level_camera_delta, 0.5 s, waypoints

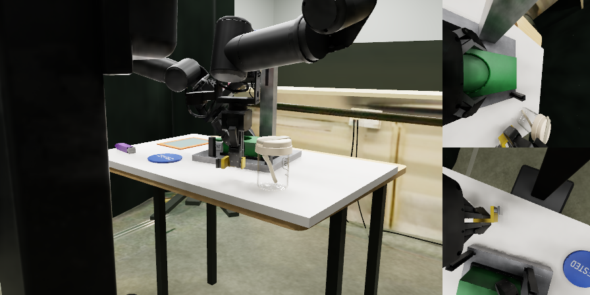R 37 224 913, -1 100 0, 32 0 95, 9. L 75 232 1107, 61 70 -37, -53 1 -85, 92. Camera 276, 0 21 98, 100 0 0

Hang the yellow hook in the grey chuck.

R501498499500501500491 L500506499500500500486
